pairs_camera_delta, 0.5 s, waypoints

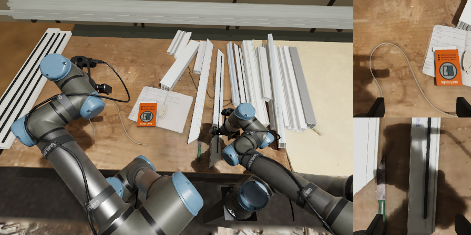R 241 111 1031, -12 44 89, 98 17 5, 88. L -343 -110 812, -3 8 100, 100 1 3, 88. Camera 1058, 1 -54 -84

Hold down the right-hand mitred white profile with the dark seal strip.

R: position x=-10 y=+77 z=+29 rotation rx=-6.3 ry=+1.5 rz=+0.9
